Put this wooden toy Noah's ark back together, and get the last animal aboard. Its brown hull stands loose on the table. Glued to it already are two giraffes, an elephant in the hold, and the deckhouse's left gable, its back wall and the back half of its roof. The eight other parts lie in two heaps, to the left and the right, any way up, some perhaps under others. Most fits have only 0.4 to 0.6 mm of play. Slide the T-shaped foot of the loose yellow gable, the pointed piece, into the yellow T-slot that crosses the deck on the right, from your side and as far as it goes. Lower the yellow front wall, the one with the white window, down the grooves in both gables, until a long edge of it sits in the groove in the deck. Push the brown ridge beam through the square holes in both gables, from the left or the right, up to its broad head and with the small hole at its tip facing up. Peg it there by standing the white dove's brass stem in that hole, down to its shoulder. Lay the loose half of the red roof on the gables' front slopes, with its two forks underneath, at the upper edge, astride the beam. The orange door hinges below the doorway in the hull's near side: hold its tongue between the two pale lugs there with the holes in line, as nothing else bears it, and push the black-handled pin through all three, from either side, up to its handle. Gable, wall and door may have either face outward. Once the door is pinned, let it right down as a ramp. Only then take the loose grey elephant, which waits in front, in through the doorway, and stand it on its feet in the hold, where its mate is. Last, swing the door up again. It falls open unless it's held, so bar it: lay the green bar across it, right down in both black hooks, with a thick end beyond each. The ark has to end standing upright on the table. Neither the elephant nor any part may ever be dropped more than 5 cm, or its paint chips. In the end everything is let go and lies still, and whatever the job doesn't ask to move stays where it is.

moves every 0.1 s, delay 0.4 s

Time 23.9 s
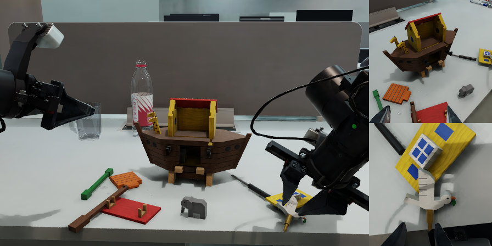C516 R546569371477585547585541467026 L464532374567531568571501430050

hold
hold
hold
R500505501500501499500
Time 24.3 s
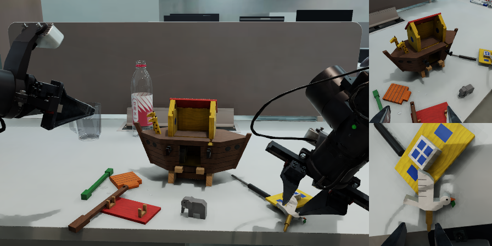C516 R546570372477585548585541467026 L464532374567531568571501430050

R499509501500502499500
R498511502
R498509503
R499507503
R499505502
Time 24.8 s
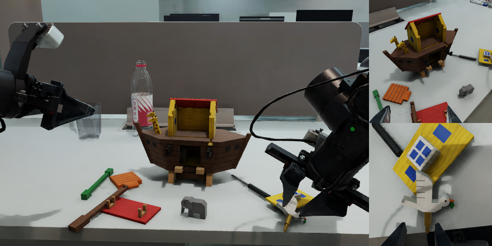C516 R546571372479585548585540467026 L464532374567531568571501430050

R499505502
R499505502
R499504502500501501491
R499502502500501501491
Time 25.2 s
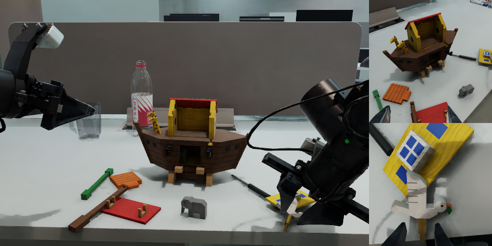C516 R545574372479585548585540466026 L464532374567531568571501430050

R499502502499501501489
R499502502499501500492
R499501501500501501486
R499500500500500501490
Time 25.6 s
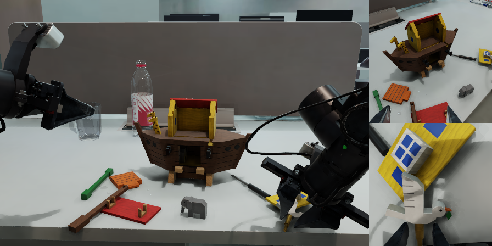C516 R545576373479585548585540466020 L464532374567531568571501430050

R499500500500500501494
R499500500499500500494
R500500500499501501494
hold
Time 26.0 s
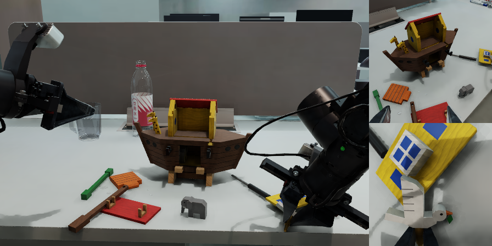C516 R545577373479585548585540466007 L464532374567531568571501430050

hold
hold
hold
hold
hold
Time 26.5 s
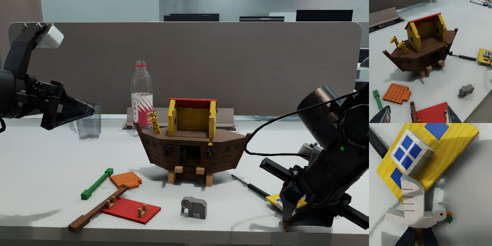C516 R545577373479585548585540465007 L464532374567531568571501430050

R500495500
R500489500
R503482501500500499494
R506478501498500499494
R521485500490499494494
R535493499483498490494
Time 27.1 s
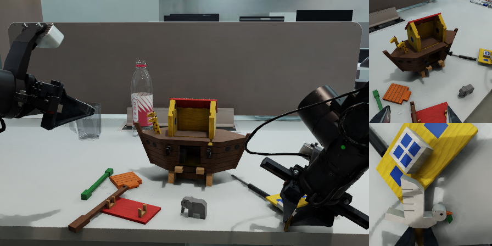C516 R545576373479586547585540465007 L464532374567531568571501430050

R544504496477497486494
R546510494473496484494
R542513493475496486494
R538513494479497488494
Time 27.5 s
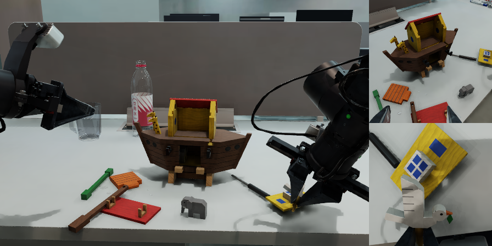C516 R550569375482589542585535461007 L464532374567531568571501430050

R526515495487497492494
R516517496493497495494
R507514497496498498494
R504512499
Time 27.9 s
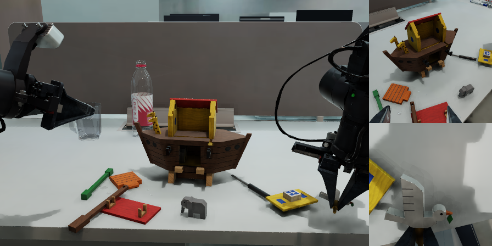C516 R566572375497599512589508456007 L464532374567531568571501430050

R502506500
R501503499
R501501499
R501501499
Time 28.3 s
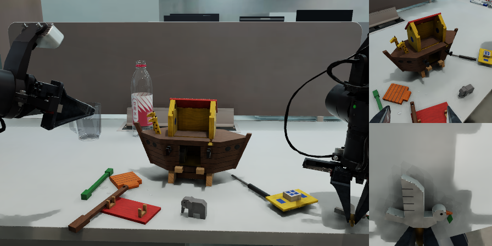C516 R571578374502600502590499457007 L464532374567531568571501430050

R501502499
R502501499
R502501499
R501501499
R501501499
R501501499
R501501499500500499516
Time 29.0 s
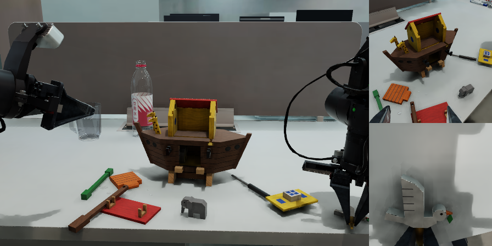C516 R571578374502600502590499457007 L464532374567531568571501430050

R501501499500500499516
R501500499500500500512
R503498498
R503495498
R502492498
R499484500
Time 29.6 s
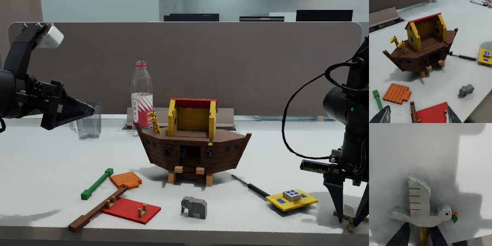C516 R570578374501600503591501458020 L464532374567531568571501430050

R498477501501498500500
R492476504506489500508
R487477506509481500508
R479480511514471501508
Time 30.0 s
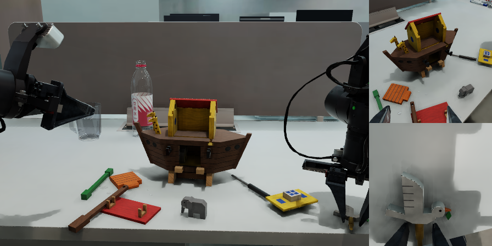C516 R571577374502600502591499458021 L464532374567531568571501430050

R475482515518464501505
R472485517519461501506
R472487518519461501500
R473490517517466501506
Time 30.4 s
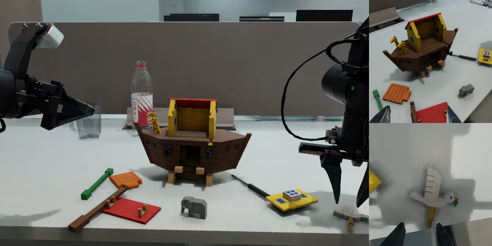C516 R568569376502599511596501473029 L464532374567531568571501430050

R474491517515471501505
R477497515512479502500
R480501513509484502500
R487505509505491502500
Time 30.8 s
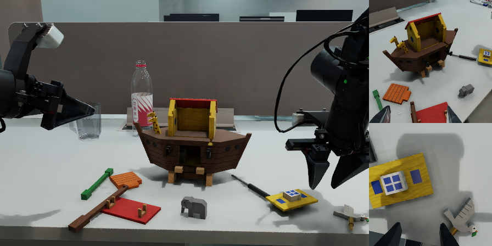C516 R560565381494595529599501515035 L464532374567531568571501430050

R492506506502496502500
R495503503
R496499502
R496497502
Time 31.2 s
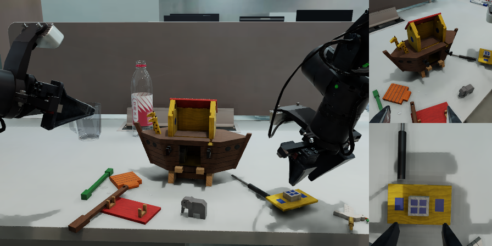C516 R551564386484590540590496544039 L464532374567531568571501430050

R496497501
R496497501
R496497501
R497497501
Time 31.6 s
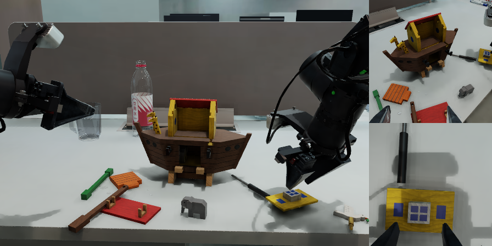C516 R551566387484590540589496545039 L464532374567531568571501430050

R498498502
R498498501
R499498501
hold
hold
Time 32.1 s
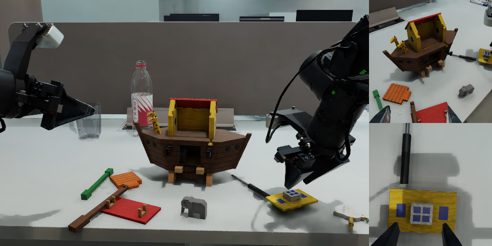C516 R550566387482590540589497546039 L464532374567531568571501430050

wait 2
R499506501500503500500
R499510502500505500500
R500512502500505499500
R501511501500503499500
R501510501
R501511501
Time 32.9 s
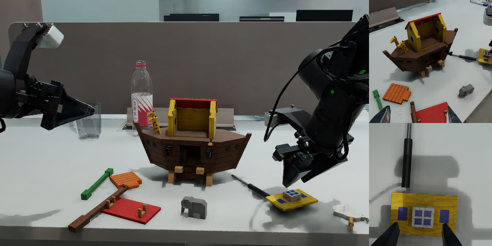C516 R549566388482589541589498545039 L464532374567531568571501430050

R501511501499502499500
R501510501
R501509500
R502507499500501499461
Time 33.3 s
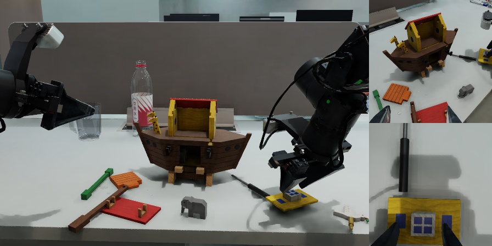C516 R549569388483589542591497542039 L464532374567531568571501430050

R502505499500501499461
R502504499499501499475
R502504499499501499478
R502504499499500499478
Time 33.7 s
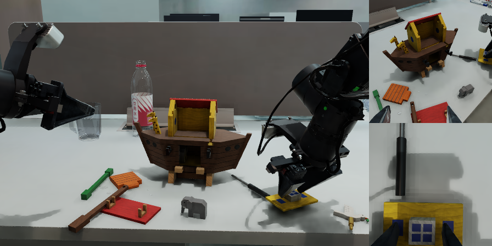C516 R549571389483589542591498541039 L464532374567531568571501430050

R502503499499500499478
R502503499
R502503499
R501503499
R501503498
R502503499
R502503499
R502503498
R501503498
R501495500
R500488501500500500490
R499478501501498498490
R498471501502495496490
R494465502503487487490
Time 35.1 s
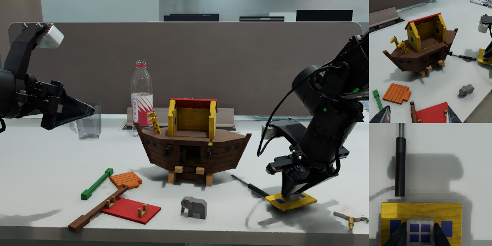C516 R549572389483589543591498541023 L464532374567531568571501430050

R492462501503481480490
R490460502504474472490
R491462502504470467490
R488467504504468465490
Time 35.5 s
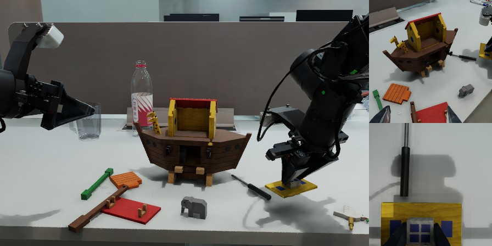C516 R548564390486589543589493545023 L464532374567531568571501430050

R487469505505468464490
R485472507505467464490
R484474508506467464490
R482477510506467463490
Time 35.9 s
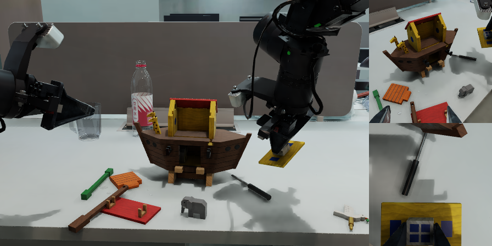C516 R542551392499589545567467567023 L464532374567531568571501430050

R479477512506468463490
R477478513507468463490
R477479513507467464490
R474478515507467464490
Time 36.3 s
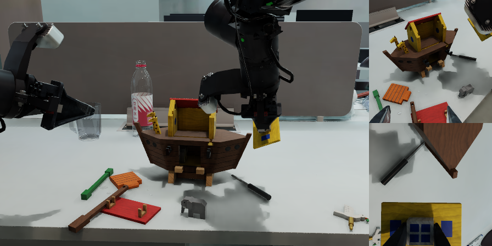C516 R532541395519581555505443582023 L464532374567531568571501430050

R471477517508467464490
R468478517508468465490
R467479518507470466490
R468484516506475471490
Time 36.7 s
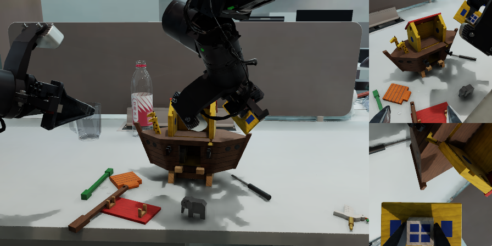C516 R523537398525567569446450568023 L464532374567531568571501430050

R470488515506478475490
R477496511505484482490
R484504509504488487490
R492507504502494493490
